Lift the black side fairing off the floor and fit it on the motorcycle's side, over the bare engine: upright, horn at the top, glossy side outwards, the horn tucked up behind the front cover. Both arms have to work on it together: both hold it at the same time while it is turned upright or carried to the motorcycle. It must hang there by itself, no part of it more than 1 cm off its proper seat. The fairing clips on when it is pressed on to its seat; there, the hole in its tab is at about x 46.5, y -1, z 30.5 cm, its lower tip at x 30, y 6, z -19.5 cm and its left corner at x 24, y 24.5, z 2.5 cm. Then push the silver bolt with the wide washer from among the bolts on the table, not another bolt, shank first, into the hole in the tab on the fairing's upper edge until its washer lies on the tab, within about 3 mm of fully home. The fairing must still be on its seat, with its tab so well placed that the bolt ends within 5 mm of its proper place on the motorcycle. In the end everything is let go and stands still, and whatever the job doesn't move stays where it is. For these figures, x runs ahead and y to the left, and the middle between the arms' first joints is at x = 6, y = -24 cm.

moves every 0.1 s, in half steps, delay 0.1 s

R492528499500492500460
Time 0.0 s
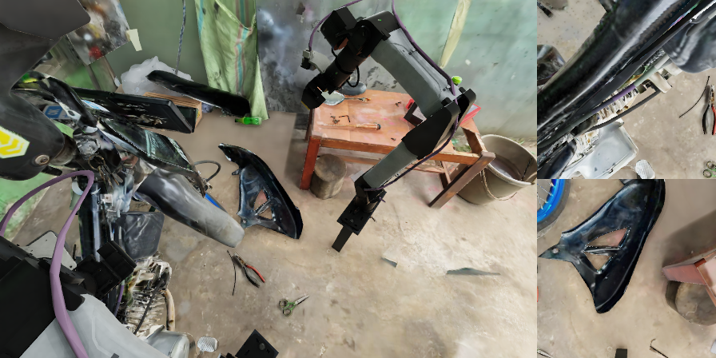C555 R534617410464589527562501578094 L421615276464588531564499577095

R483558498500484500460
R478578497500478500471
R470576497504472502492
R462566499508468507500
R459564499509468508500
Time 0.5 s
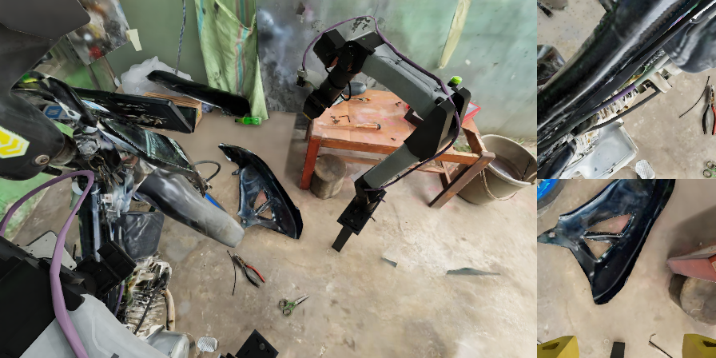C555 R533632410467592520557502582049 L421615276464588531564499577095

R458566497509466508500
R458566497507466510500
R459564499507466510500
R457566500507466510500
R454572500506466508500
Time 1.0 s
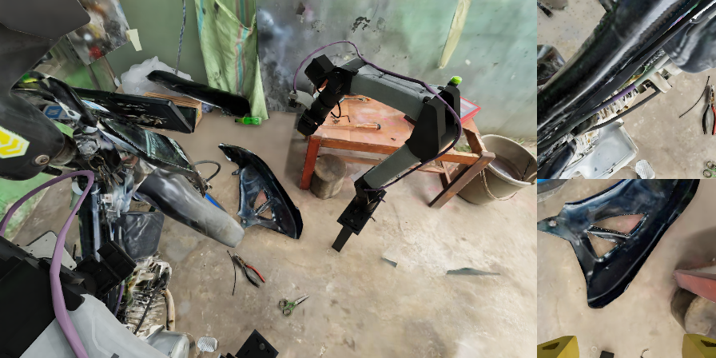C555 R528648409463592516543502590049 L421615276464588531564499577095

R455578497505466506500
R456580498505466506500
R456580498503466508500
R456578498503466508500
R458578497503464508500
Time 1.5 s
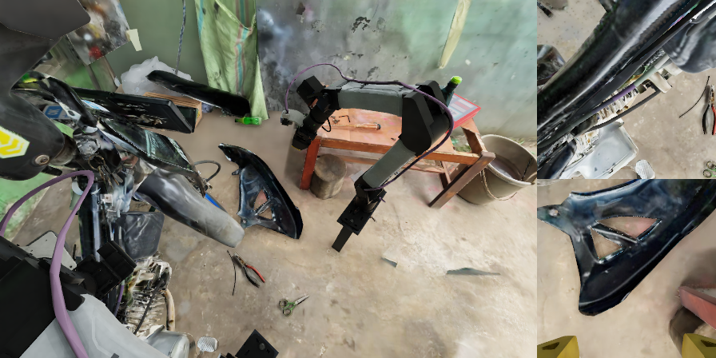C555 R523665409461592510527501596049 L421615276464588531564499577095

R456578495503464508500
R458578494503464508500
R458580494502464506500
R460582493502466506500
R460580493502466506500
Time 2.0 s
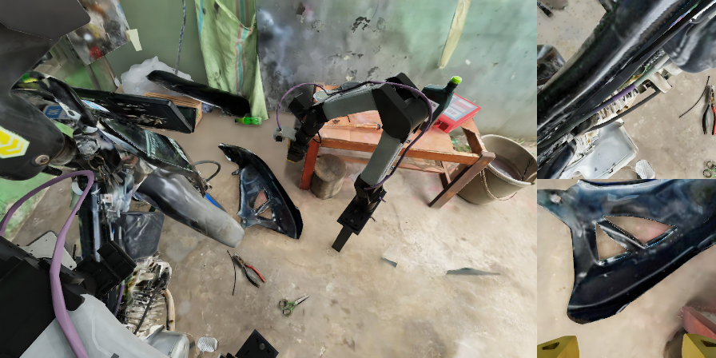C555 R518683410460592503510501599049 L421615276464588531564499577095

R462582489502466506500
R462582489502466506500
R463582491500466507500
R464584489500466507500
R464584489500464507500
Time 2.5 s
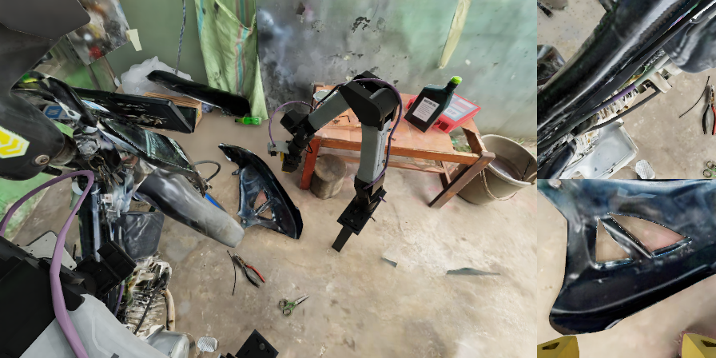C555 R513700410461592497494501600049 L421615276464588531564499577095

R460578490500464507500
R455576494500462507500
R453574498502462509500
R458576494500464507500
R463580488499464506500
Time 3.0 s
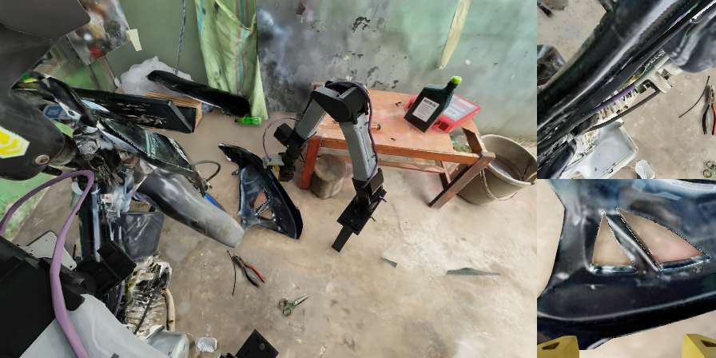C555 R509718410462592490476501597049 L421615276464588531564499577095

R465582487498464504500
R466582485496462505500
R468582484496462505500
R471584482495462504500
R473584478494464502500
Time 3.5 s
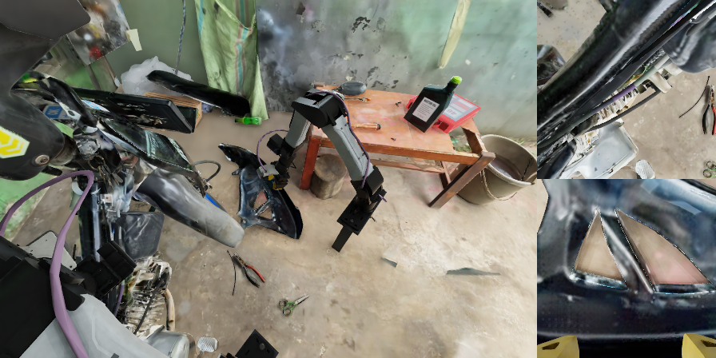C555 R503735411464592485459499591049 L421615276464588531564499577095

R475586477493464500500
R479588473492464499500
R484584469490466497500
R496562465489472496500
R501552462489476496500
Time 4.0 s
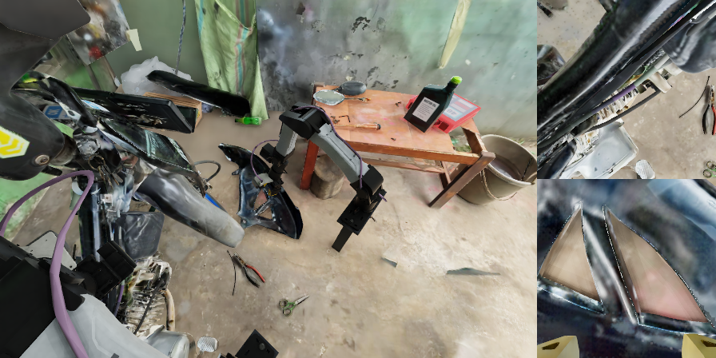C555 R496752413466592481443496582049 L421615276464588531564499577094

R504544462486478495500
R502546466488478497500
R507544462486480495500
R510538460485482494500
R511532459485486494500
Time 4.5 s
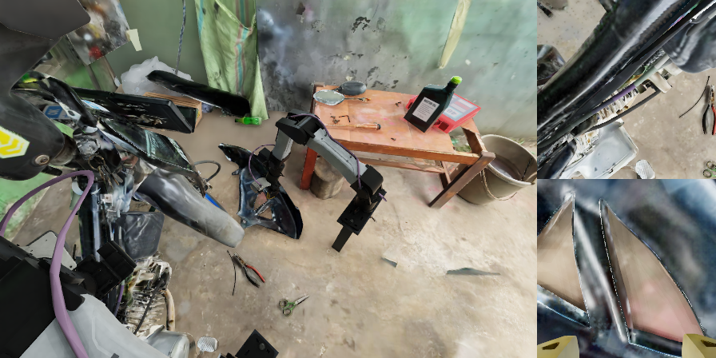C555 R494759414467592479436495576049 L421615276464588531564499577094

R510528460485486494500
R511528459485488494500
R510528460485488494500
R511528459485488494500
R514522459485490494500
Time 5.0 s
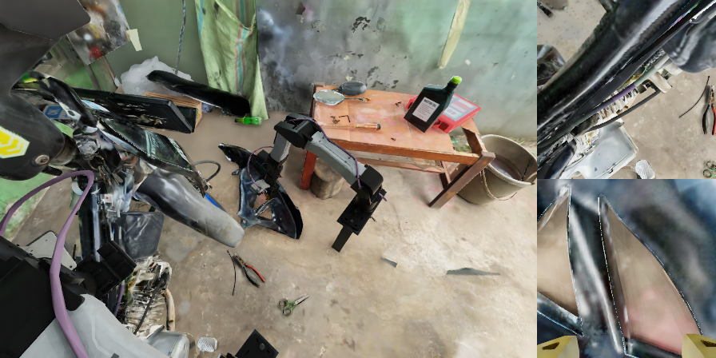C555 R493763414469592477432495574049 L421615276464588531564499577094

R517516459485492494500
R517512459485492494500
R515512461485494494500
R515512461485494494500
R515512461485494494500
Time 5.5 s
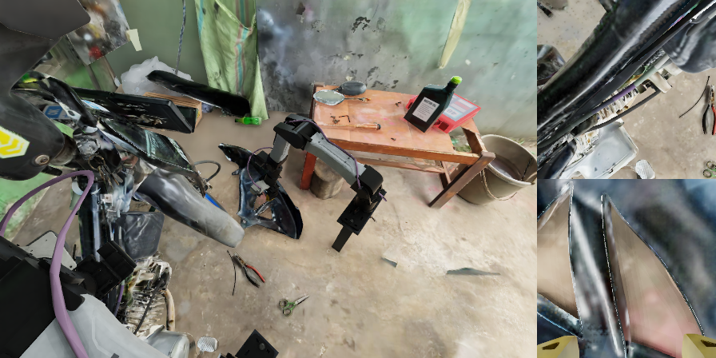C555 R493764413469592476431496572049 L421615276464588531564499577094

R516510465488494494500
R511506474492496496500
R506502488
hold
hold
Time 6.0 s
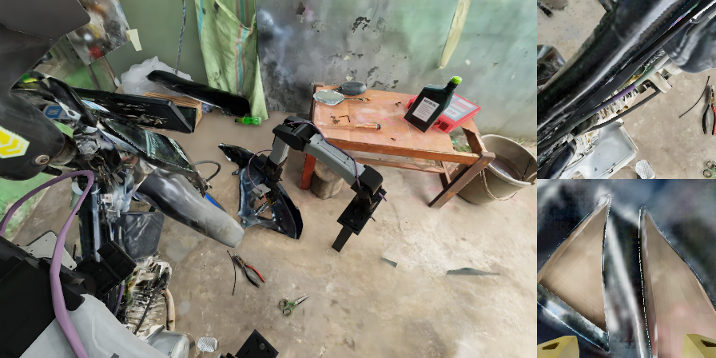C555 R495765409472591470429501571049 L421615276464588531564499577094

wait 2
R500518500
R496534501
R492550499
R486552498
R483544498
R480536500
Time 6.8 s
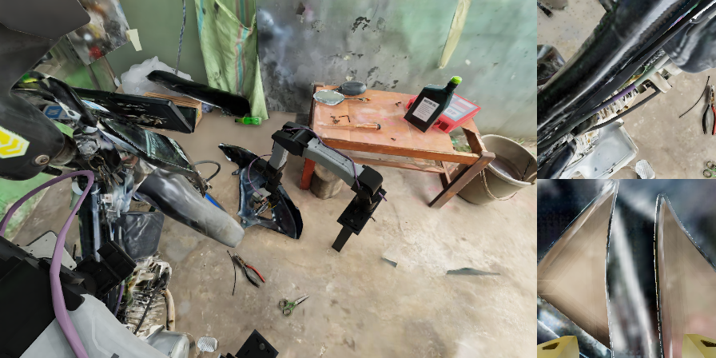C555 R495773407474591469428503570049 L421615276464588531564499577094

R478528504
R482516509
R482512509502504503500
R483512508502504503500
R482516506502504503500
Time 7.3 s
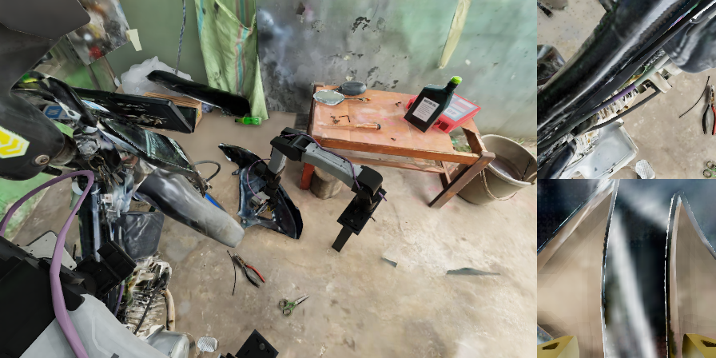C555 R494778406474591469428503569049 L421615276464588531564499577094

R486516501
R484516499
R484514502
R485508507502506503500
R486504508502506503500
